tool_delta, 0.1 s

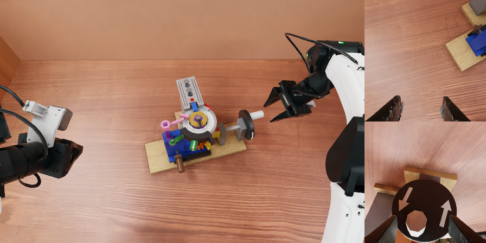R 223 628 378, -55 83 -2, 30 17 -94, 46. L -277 484 217, 16 82 55, 96 0 -29, 36. Camera 754, -5 87 49, 100 6 0

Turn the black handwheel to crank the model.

R513497510502498505501 L500500500500500500501
